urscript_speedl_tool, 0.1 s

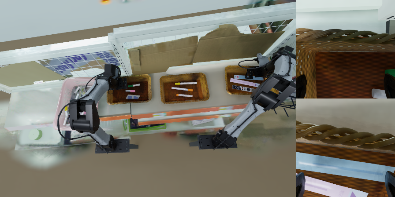R 576 921 428, -5 99 13, 100 5 4, 98. L -291 914 398, -2 95 31, 100 0 7, 98. Camera 957, -9 95 31, 100 10 0

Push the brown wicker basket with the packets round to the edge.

speedl(in_tool([-0.094, -0.123, -0.016, 0.02, -0.12, 0.04]), a=5) # right
rq_move(0) # right
speedl(in_tool([0.000, 0.000, 0.000, 0.00, 0.00, 0.00]), a=5) # left
rq_move(0) # left
